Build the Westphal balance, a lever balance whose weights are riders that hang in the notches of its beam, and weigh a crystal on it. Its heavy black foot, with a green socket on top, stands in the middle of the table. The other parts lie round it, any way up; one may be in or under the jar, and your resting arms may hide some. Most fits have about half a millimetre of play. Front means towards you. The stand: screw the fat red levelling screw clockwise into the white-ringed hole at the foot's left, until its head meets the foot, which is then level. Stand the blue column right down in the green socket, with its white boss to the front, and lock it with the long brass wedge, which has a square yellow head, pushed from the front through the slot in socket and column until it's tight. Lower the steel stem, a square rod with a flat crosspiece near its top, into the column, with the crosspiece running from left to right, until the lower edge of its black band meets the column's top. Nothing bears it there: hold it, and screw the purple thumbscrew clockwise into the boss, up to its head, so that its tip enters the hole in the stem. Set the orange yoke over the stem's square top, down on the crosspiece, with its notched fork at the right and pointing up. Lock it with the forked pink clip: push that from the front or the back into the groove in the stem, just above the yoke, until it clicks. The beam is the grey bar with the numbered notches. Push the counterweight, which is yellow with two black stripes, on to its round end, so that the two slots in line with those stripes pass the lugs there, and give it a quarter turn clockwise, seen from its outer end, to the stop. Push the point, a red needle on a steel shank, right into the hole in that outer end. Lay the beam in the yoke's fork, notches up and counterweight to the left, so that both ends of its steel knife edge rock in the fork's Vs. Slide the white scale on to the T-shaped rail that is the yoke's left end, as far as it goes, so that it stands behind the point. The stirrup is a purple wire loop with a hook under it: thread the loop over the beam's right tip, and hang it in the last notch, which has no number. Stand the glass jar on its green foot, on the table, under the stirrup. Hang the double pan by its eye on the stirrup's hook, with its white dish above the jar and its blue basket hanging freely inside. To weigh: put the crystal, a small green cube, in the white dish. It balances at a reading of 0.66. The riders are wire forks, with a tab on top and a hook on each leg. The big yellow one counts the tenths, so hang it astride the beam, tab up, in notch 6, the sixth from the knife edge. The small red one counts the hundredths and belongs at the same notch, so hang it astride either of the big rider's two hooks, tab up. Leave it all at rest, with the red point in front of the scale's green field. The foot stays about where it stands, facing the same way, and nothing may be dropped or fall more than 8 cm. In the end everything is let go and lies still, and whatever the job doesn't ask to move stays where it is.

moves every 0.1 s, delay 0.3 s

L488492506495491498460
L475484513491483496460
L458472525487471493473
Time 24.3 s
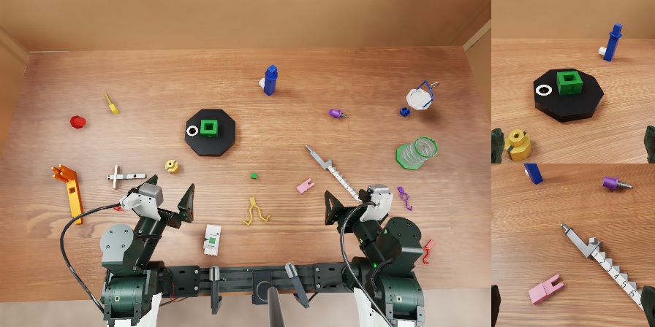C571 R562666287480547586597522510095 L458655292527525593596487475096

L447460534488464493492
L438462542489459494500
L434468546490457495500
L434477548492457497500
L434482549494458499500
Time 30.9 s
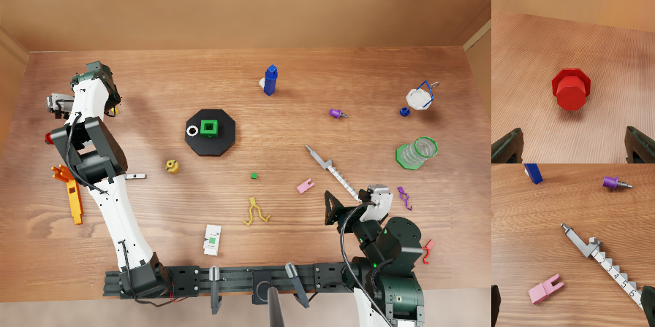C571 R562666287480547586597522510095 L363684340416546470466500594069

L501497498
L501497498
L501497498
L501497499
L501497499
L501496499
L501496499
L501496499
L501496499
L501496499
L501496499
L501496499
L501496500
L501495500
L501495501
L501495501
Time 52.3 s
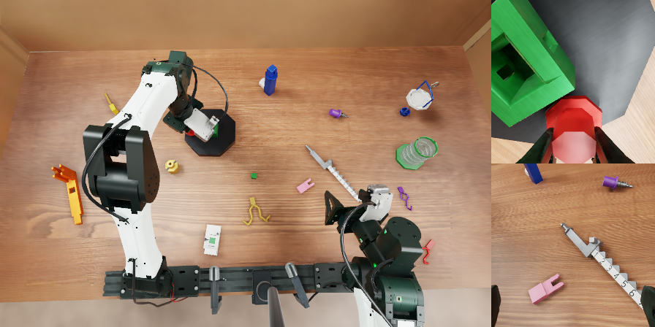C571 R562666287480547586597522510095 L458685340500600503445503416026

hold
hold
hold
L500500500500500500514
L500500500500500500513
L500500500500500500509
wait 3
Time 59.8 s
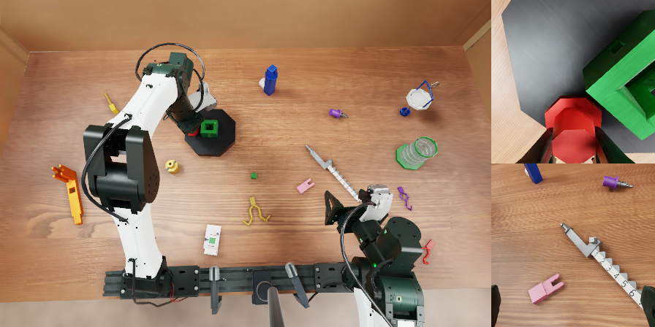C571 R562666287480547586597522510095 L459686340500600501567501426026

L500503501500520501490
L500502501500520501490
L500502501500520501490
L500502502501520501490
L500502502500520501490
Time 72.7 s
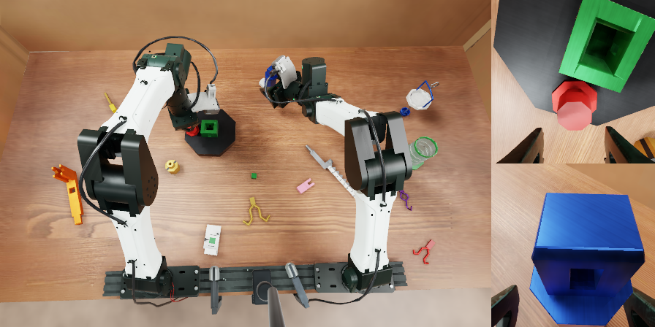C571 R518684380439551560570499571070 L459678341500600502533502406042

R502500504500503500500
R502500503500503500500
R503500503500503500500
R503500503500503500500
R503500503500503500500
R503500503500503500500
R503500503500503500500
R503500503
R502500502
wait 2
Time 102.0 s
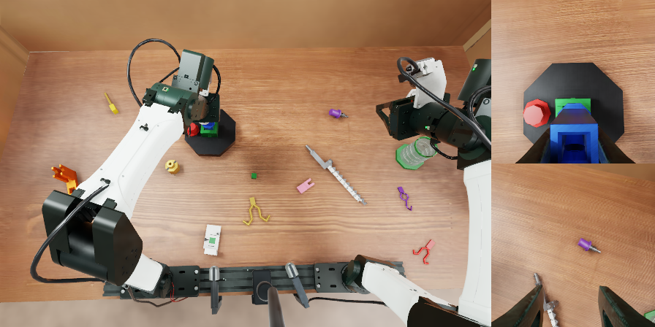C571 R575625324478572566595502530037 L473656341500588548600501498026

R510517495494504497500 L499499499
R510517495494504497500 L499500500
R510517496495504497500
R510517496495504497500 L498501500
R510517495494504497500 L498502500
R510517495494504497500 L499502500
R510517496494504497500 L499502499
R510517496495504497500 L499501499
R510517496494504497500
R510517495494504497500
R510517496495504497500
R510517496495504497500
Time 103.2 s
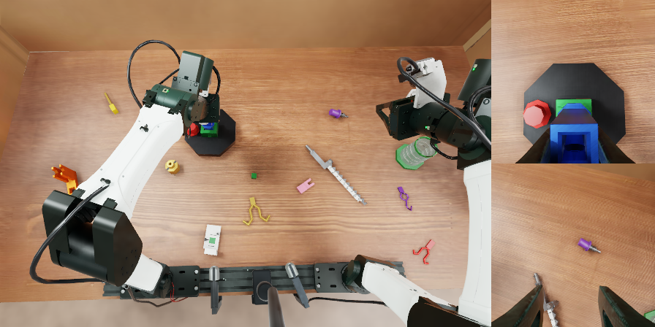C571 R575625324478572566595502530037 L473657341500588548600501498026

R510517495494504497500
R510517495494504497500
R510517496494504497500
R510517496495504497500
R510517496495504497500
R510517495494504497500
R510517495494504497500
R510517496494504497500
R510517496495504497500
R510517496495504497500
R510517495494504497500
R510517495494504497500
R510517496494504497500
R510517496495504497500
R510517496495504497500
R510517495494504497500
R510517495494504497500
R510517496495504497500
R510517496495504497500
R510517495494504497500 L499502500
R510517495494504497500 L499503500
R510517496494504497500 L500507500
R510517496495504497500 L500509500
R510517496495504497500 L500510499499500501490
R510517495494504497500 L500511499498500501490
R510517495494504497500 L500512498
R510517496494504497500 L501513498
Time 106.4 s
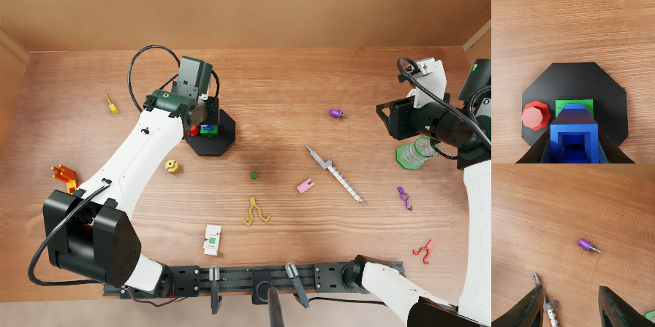C571 R575625324478572566595502530037 L473659341501587549600500498026

R510517496495504497500 L501519499496500501490
R510517496495504497500 L501517499496500501490
R510517495494504497500 L501516499496500501490
R510517495494504497500 L501514500497500501490
R510517496494504497500 L502511502499500500490
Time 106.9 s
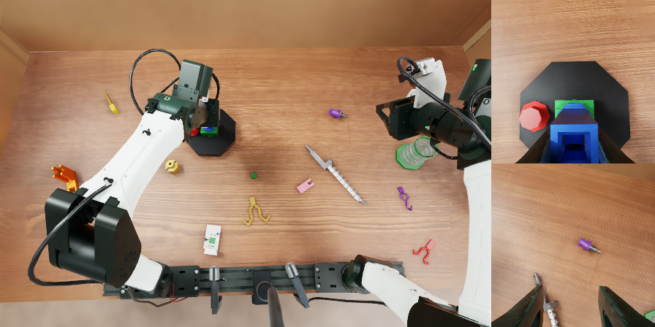C571 R575625324478572566595502530037 L473661341501587549600500498026

R510517496495504497500 L502511502
R510517496495504497500 L502510502
R510517495494504497500 L502509502
R510517495494504497500 L501509502
R510517496494504497500 L502509502
R510517496494504497500 L501508502
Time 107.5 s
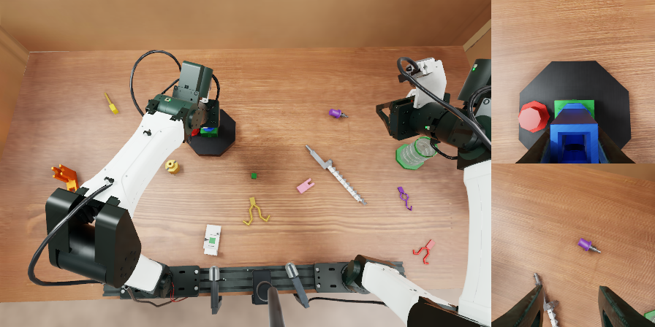C571 R575625324478572566595502530037 L473662341501587549600500498026

R510517496495504497500 L501508502
R510516496495504497500 L501508502
R510517495494504497500 L501508502
R510517495494504497500 L501508502
R510517496494504497500 L501508502
R510517496495504497500 L501508502
R510517496495504497500 L501507502
R510517495494504497500 L501503501
R510517495494504497500 L501503501
R510517496494504497500 L501503501
R510517496494504497500 L501503501
R510517496495504497500 L501503501
R510517496495504497500 L501503501
R510517495494504497500 L501503501
R510517495494504497500 L501503501
R510517496494504497500 L500500500
R510517496494504497500
R510517496495504497500
R510517496495504497500
R510517495494504497500 L500500500500500500514
R510517495494504497500 L500500500500500500511
R510517496495504497500 L500499500500500500507
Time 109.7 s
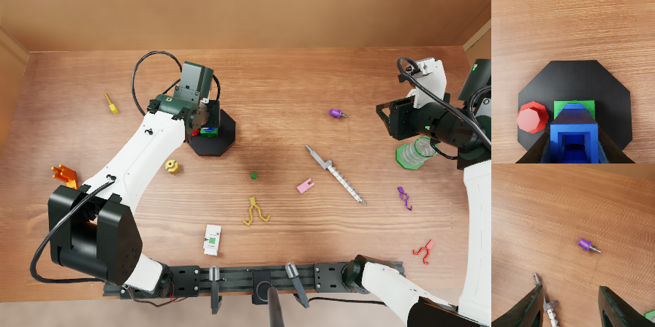C571 R575625324478572566595502530037 L473663342501587549600500498026

R510517496495504497500 L500495500
R510517495494504497500 L500494500
R510517495494504497500 L500494500
R510517496495504497500 L500494500
R510517496495504497500 L500494500
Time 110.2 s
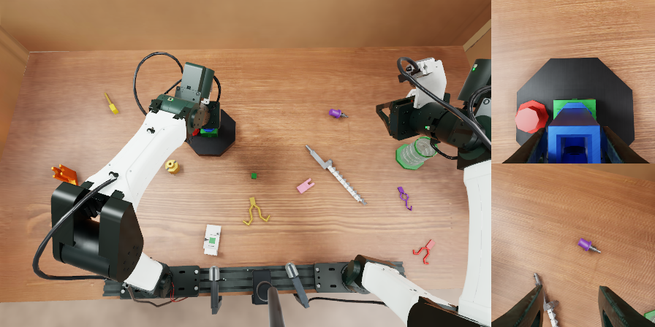C571 R575625324478572566595502530037 L473664341500588548600500498037

R510517495494504497500 L500494500
R510517495494504497500 L500494500
R510517496495504497500 L500494500
R510517496494504497500 L500494500
R510517495494504497500 L500494501
R510517496494504497500 L500494501
R510517496495504497500 L500495500
R510516496495504497500 L500495500
R510517495494504497500 L500495500
R510517495494504497500 L500495500
R510517496494504497500 L500495500
R510517496494504497500 L500495500
R510517496495504497500 L500495500
R510517496494504497500 L500496500
R510517495494504497500 L500497500
R510517496495504497500
R510517496495504497500
R510517495494504497500
R510517495494504497500
R510517496495504497500
R510517496495504497500
R510517495494504497500
R510517495494504497500
R510517496495504497500 L500492496
R510517496495504497500 L500478487
R510517495494504497500 L500470485
R510517495494504497500 L501473493503500499500
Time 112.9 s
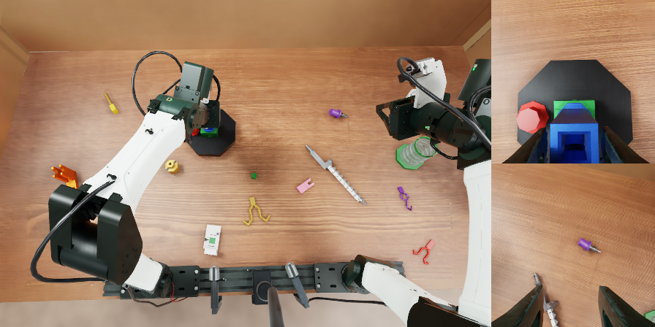C571 R575625324478572566595502530037 L472663341501588548600500498037

R510517496494504497500 L503484501504499499500
R510517496494504497500 L503497502
R510517496495504497500 L502502501
R510517496495504497500 L502502501
R510517495494504497500 L502502501
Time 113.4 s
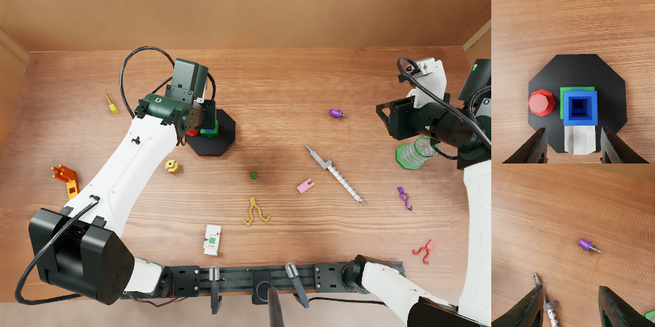C571 R575625324478572566595502530037 L471655337501587549600500498037

R510517495494504497500 L502502501
R510517496494504497500 L502502501
R510517496494504497500 L502501501
R510517496494504497500 L502502501
R510517496495504497500 L501502501
R510517496495504497500 L500502502
R509515496495504497500 L500501502
R508513496495504497500 L500502502
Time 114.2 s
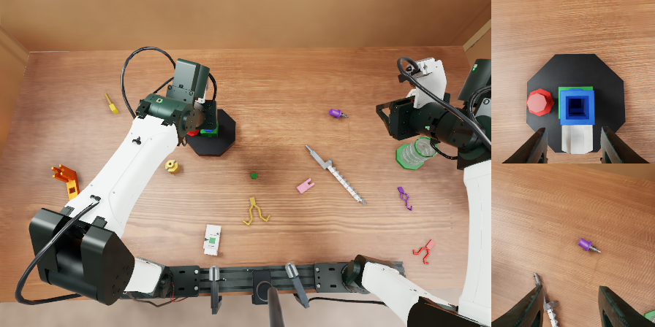C571 R575625324478572566595502530037 L472655337501587549600500499037

R508513497496503497500 L500501502
R507512497496503498500 L500501502
R507512497496503498500 L500502502
R507512497496503498500 L500501502
R507512497496503498500 L500501502
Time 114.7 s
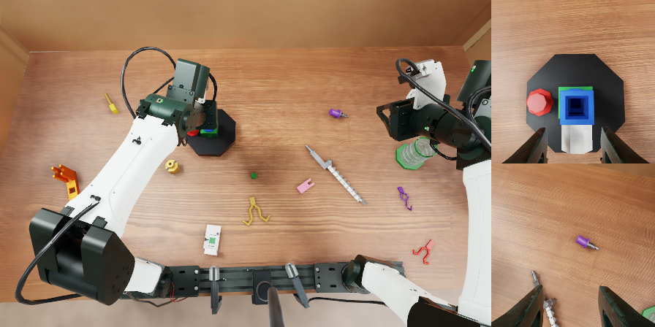C571 R575626324479573565596501529037 L472655337501587549600500499037

R507512497496503498500 L500502502
R507512497496503498500 L500502502
R506511497496503498500 L500502502
R504508498497502498500 L500502502
R503505498 L500501502
R501505499 L500501502
R500504499 L500501501
R500504499 L500502501
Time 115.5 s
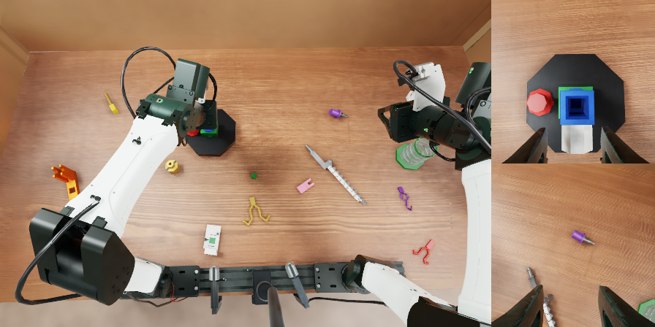C571 R577628324482575564596500527037 L472655337501587549600500499037

R500504499 L500502501
R500504499 L486500504500499500521
R500504499 L471497508501498500521
R500504499 L451493510502496500511
R500503499 L436490511504496500500
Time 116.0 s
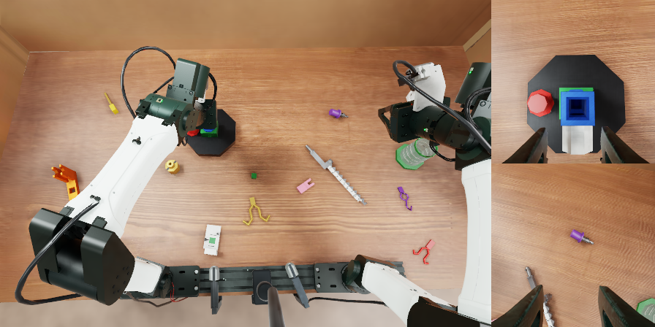C571 R577628323483575564596500526037 L472655337501587549600500499042

R500502499 L432492513507495501500
L434497514508495501500
L440517514507493503500
L444534515506491503500
L447550513505488504500
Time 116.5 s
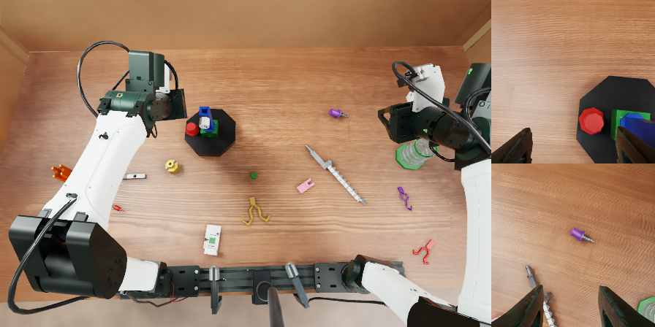C571 R577629323483575563596500526037 L449652343493583555599500512057

L445563509503485504500
L443570499502482504500
L439568493504479504500
L437564483505477503500
L437563475505476503500
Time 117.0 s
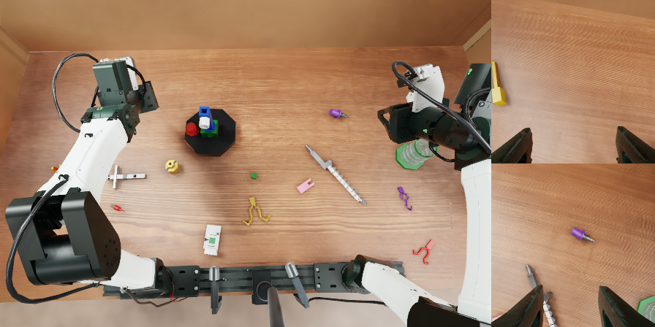C571 R577629323483576563596500526037 L426659355479569569596501528057

L449558482501481501500
L461554493497487500500
L478539496496494499500
L488521498497497499500
L492505499
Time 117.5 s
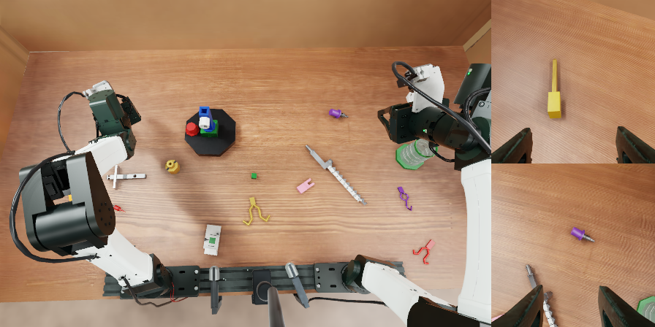C571 R577629323483576563596500527037 L403678354457557570585500553057

L493502500
L494504499
L494504498
L494504498
L494505498
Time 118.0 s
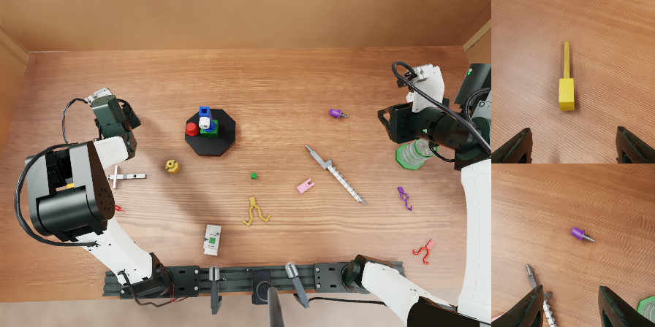C571 R577629323483576563596500527037 L400684354455559567583501555057

L494505498
L494505498
L494505498
L494505498
L495505498
L497504499
L499503499
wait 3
L495507508501500500500
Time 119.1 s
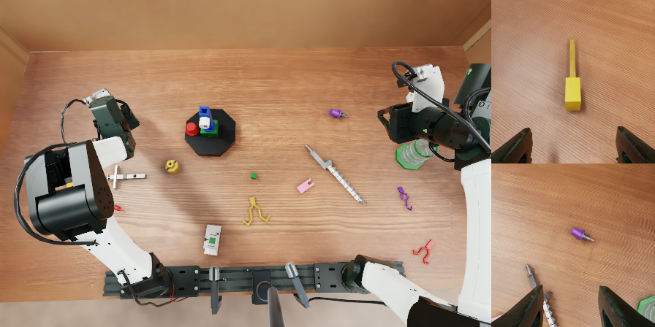C571 R577629323483576563596500526037 L398685353455560566583501556057

L491512513
L491514513
L493513511
L495509511
L495507511501501500500
L497507509
L498507507
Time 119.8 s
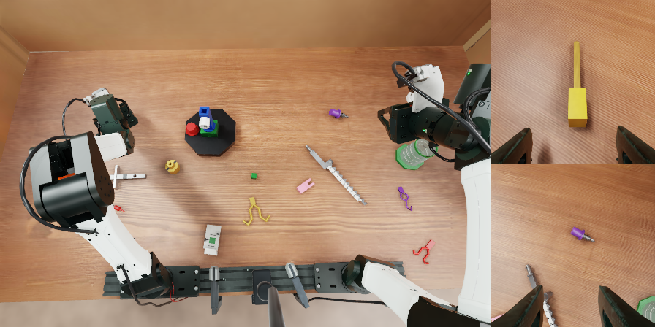C571 R577629323483576563596500526037 L395689357454559566582501557057

L498506507
L498505507
L498506507
L499505506
L500504504
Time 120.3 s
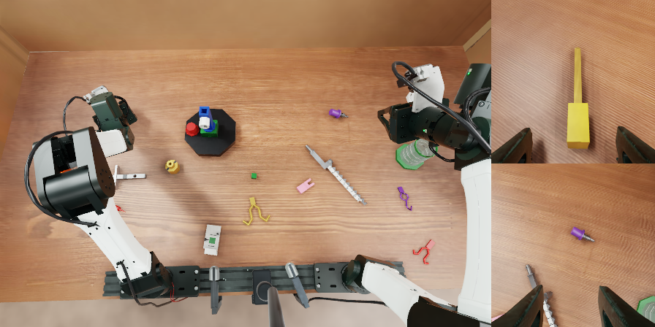C571 R577629323483576563596500526037 L392692361453559566581500558057

L502502502
L502501501
L503501501
L503502501
L503501501
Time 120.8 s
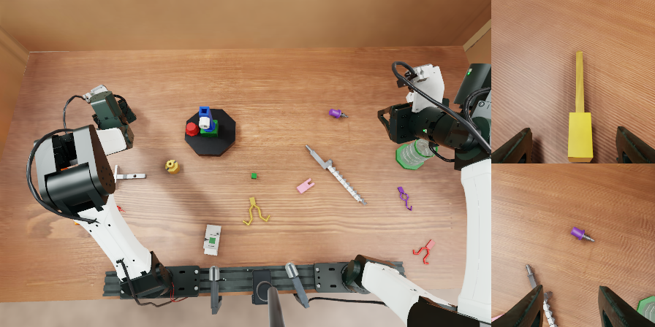C571 R577629323483576563596500526037 L391693362453559566581500558057

L502501501
L502501501
L503501501
L503501501
L503501501
L503501501
L503502501
L502501501
L502501501
L502501501
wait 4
L501501500500501501460
L501501500500501500460
L501501500500501500469
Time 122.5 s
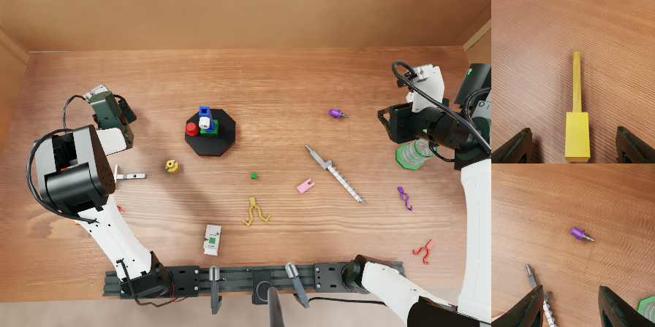C571 R577629323483576563596500526037 L392693362453559566582500558057

L501502499500500500488
L500502499500500500493
L500502499500500500493
L500502499499500500493
L500502499
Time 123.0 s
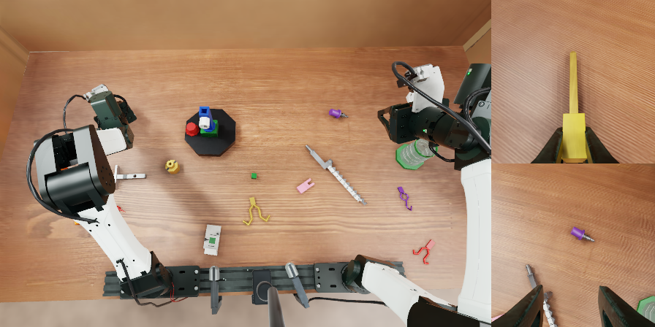C571 R577629323483576563596500526037 L392693362454558567582500557014

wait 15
L501487499
L502473498
L519461490501504500490
L536450484504508501490
L551446475506512502490
L563446472507516502490
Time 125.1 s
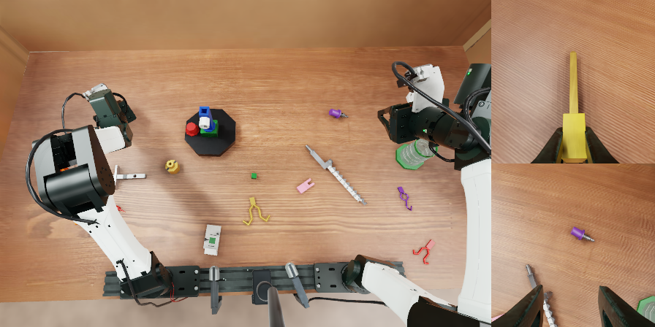C571 R577629323483576563596500526037 L392692361455561565582501557014

L565455465507517502490
L562463459506517502490
L559472454506517501490
L558476452507517501490
L555483448507518501490
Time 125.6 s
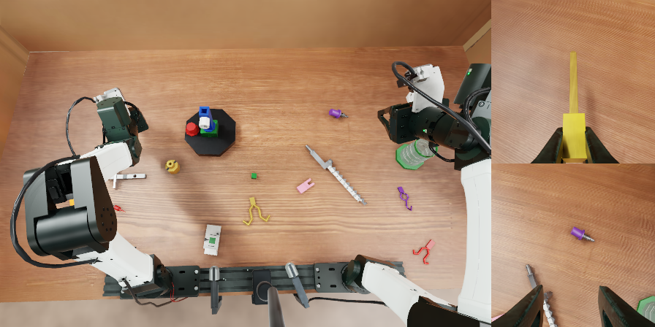C571 R577629323483576563596500526037 L412678349465560572590501543014

L553489446507518501490
L553498448506517501490
L556506452505516500490
L560513460504514500490
L561518467504510499490
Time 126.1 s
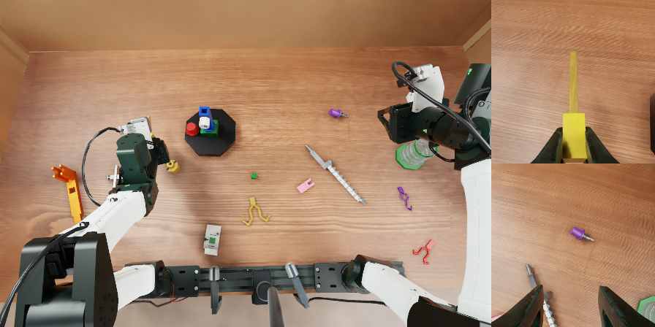C571 R577629323483576563596500526037 L435675327482558580598501521014

L558518470504505499490
L553521469504501499490
L533516485503496499490
L515509505504493499490
L500499512505492498490
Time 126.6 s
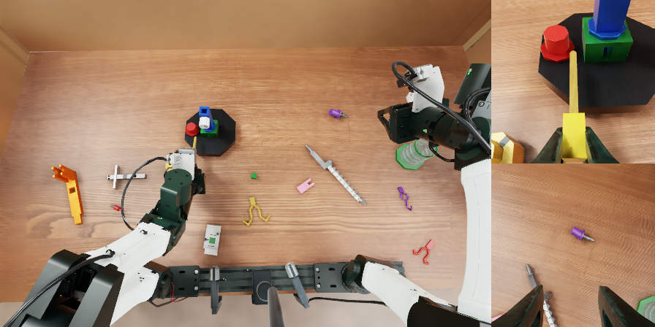C571 R577629323483576563596500526037 L466682312504555583600501494014

L500493509505494498490
L499493503503496498490
L500493502503497497490
L500492502503497497490
L500493502503498498490
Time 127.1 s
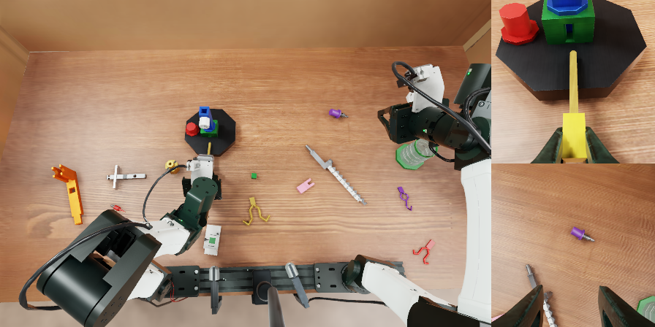C571 R577629323483576563596500526037 L472687311502554584600503496014

L500492502503498498490
L500492502503498498490
L500492502503498498490
L500492502503498498490
L500492502503498498490
L501493502503498498490
L501493502503499498490
L501494502503499498490
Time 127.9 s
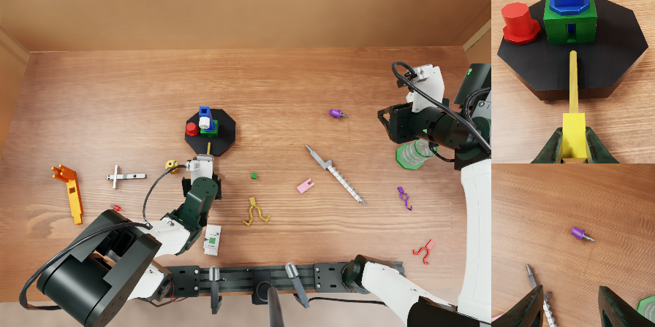C571 R577629323483576563596500526037 L472687312501554584600503497014

L501494502503499498490
L501494502502499498490
L501495502
L502494502
L502494502
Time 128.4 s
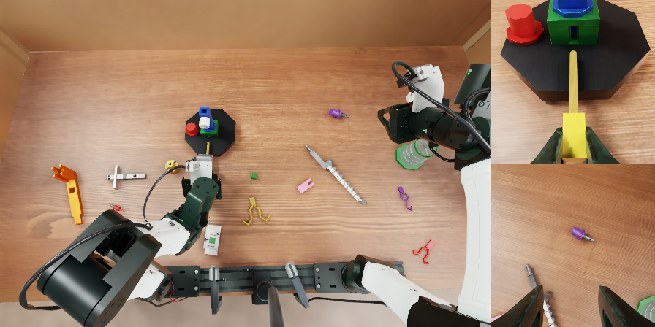C571 R577629323483576563596500526037 L472687312500554584600502498014

L502494502503500499490
L502494502503500499490
L502494502
L502495502
L502495502
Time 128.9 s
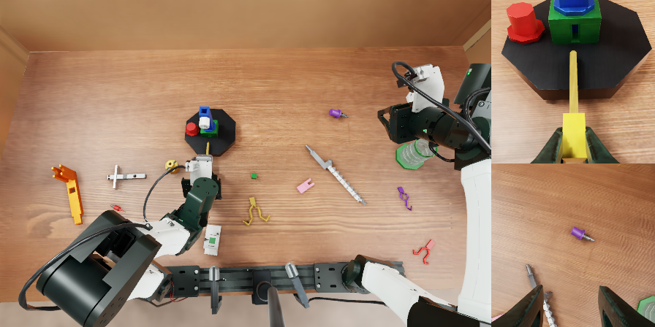C571 R577629323483576563596500526037 L472687311500554584600502499014

L502495502
L502495502
L502495502
L502496501
L501497501
L501497501
L501497501
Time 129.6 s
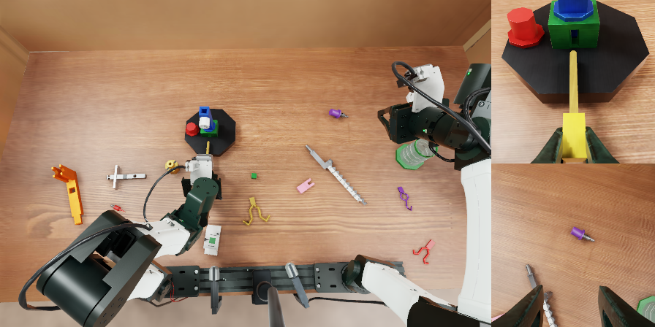C571 R577629323483576563596500526037 L472686312500553585600502499014

L501498504501500498490
L501498507
L501499509
L501501509
L500503510
L500503508
L501503506
L500503503
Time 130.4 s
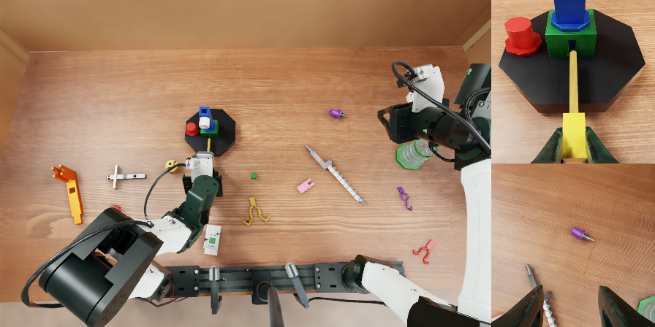C571 R577629323483576563596500526037 L473685314501551586600500499014

L500502502
L500502502
L500502502
L500502502
L500502502
L500502502
L500502502
hold
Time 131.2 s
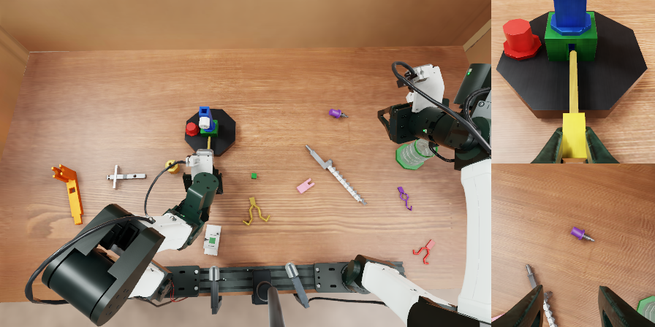C571 R577629323483576563596500526037 L473685315501551586600499499014

hold
hold
hold
hold
L499500500
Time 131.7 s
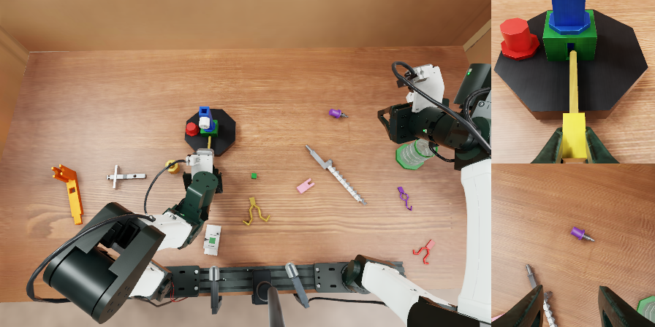C571 R577629323483576563596500526037 L473685316502552585600500498014

L498500500
L498500500
hold
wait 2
L499501500
L499501501
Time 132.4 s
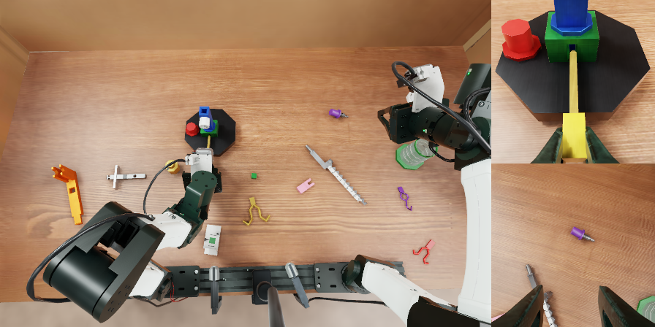C571 R577629323483576563596500526037 L473685316502552585600500498014

hold
L500501501
L500500502
L500500502
L500501502
L501501502
L501501502
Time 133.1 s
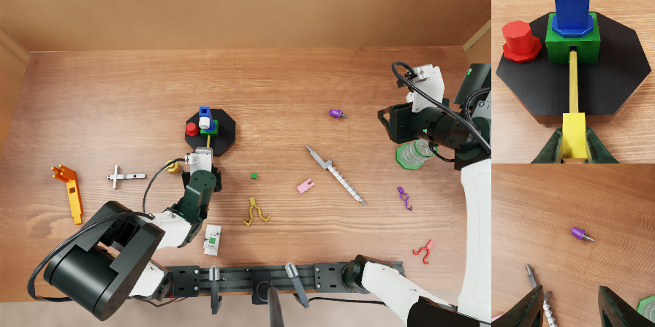C571 R577629323483576563596500526037 L472685317502552586600499498014

hold
hold
hold
L500500501
L500500503
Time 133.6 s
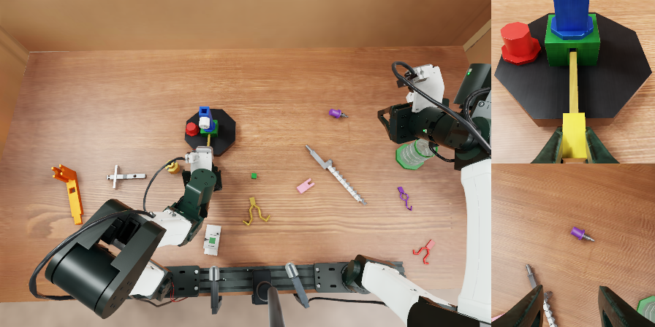C571 R577629323483576563596500526037 L472685317502552586600500498014

L500500505500500499490
L500501507
L501501505
L501499506
L501499507501500500490
L501499507
L501500507
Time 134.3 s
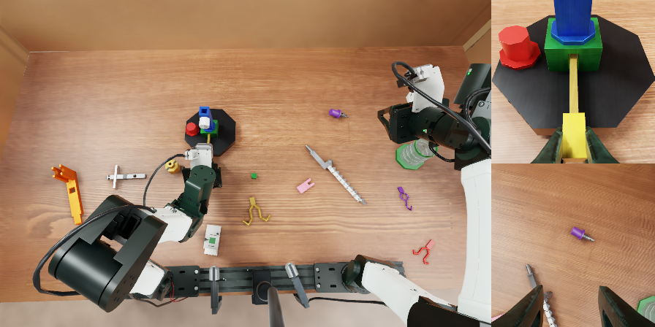C571 R577629323483576563596500526037 L472685320502552585600499499014

L500499508
L500499507
L501499507
L501498508
L501498508
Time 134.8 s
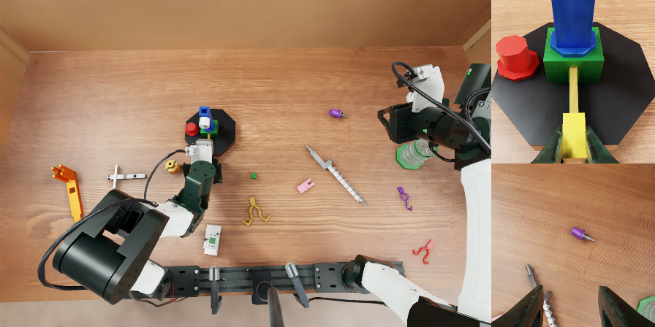C571 R577629323483576563596500526037 L472685323502551586600499499014

L501498508501500500490
L501498509
L501498508
L501497508
L501497509
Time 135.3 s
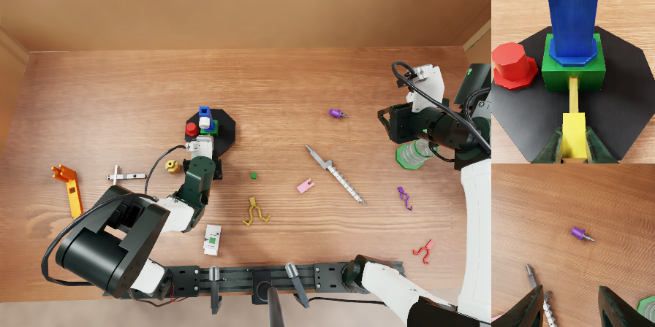C571 R577629323483576563596500526037 L472685325502551586600499499014

L501497509
L501497510
L501497510
L501496509
L501496509
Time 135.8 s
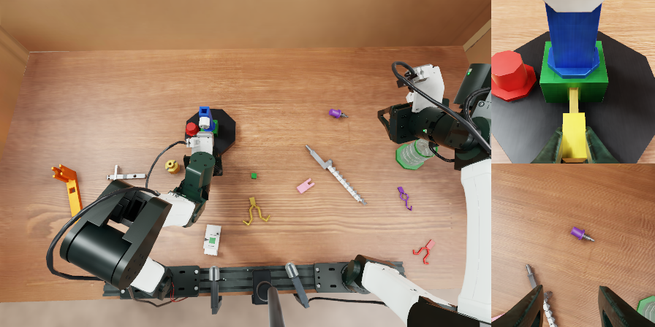C571 R577629323483576563596500526037 L472685328502551586600499499014

L501496510
L501496510
L501496511
L501496513
L500500500500500500490
